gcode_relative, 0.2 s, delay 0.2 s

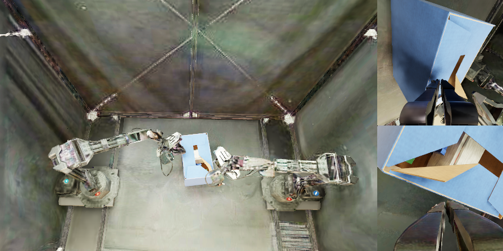R 85 -111 212, 27 44 -86, 65 58 49, 0. L 147 38 179, -14 -71 -68, 37 -68 63, 0. Camera -234 23 1239, 44 -1 -90, 2 -100 1

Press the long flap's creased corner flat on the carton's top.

T1 G91 G1 X-6.8 Y18.4 Z0.1 A-0.1 B0.0 C-0.1 S0.0
